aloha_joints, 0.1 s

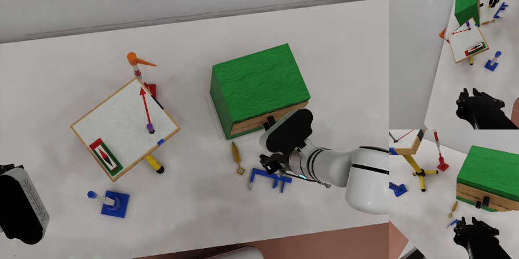R joints 23 80 41 111 36 -58 -141, 306 -190 72, 34 17 -93, 44 -90 0, 26. L joints -35 -35 148 130 138 40 -182, 341 293 231, 52 -7 -85, -85 -14 -51, 22. Camera 171 13 935, 25 -6 -97, -23 -97 0
[-0.611, -0.612, 2.582, 2.268, 2.410, 0.704, -3.182, 0.35, 0.405, 1.394, 0.710, 1.931, 0.622, -1.017, -2.467, 0.42]

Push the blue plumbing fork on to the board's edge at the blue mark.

[-0.611, -0.612, 2.582, 2.268, 2.410, 0.704, -3.182, 0.35, 0.562, 1.381, 0.643, 1.875, 0.759, -1.061, -2.550, 0.44]
